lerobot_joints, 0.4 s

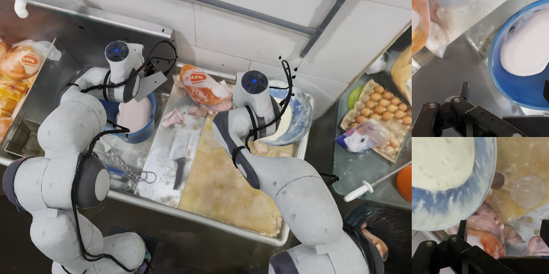R joints 30 17 0 -104 -2 129 -27, 580 25 483, 13 4 -99, -83 55 -9, 86. L joints 31 19 -20 -116 9 146 -50, 637 424 415, 21 2 -98, -80 58 -16, 88. Camera 154 30 1518, 29 8 -95, 27 -96 0
{"right_j1.pos": 30.1, "right_j2.pos": 17.4, "right_j3.pos": -0.4, "right_j4.pos": -104.2, "right_j5.pos": -1.6, "right_j6.pos": 129.1, "right_j7.pos": -27.3, "right_grip.pos": 97, "left_j1.pos": 30.5, "left_j2.pos": 18.9, "left_j3.pos": -19.9, "left_j4.pos": -116.3, "left_j5.pos": 9.4, "left_j6.pos": 145.9, "left_j7.pos": -50.4, "left_grip.pos": 100}

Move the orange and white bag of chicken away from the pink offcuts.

{"right_j1.pos": 29.5, "right_j2.pos": 30.9, "right_j3.pos": 1.7, "right_j4.pos": -89.1, "right_j5.pos": -2.9, "right_j6.pos": 129.5, "right_j7.pos": -43.0, "right_grip.pos": 98, "left_j1.pos": 26.2, "left_j2.pos": 27.5, "left_j3.pos": -22.1, "left_j4.pos": -103.6, "left_j5.pos": 3.4, "left_j6.pos": 142.5, "left_j7.pos": -60.5, "left_grip.pos": 100}
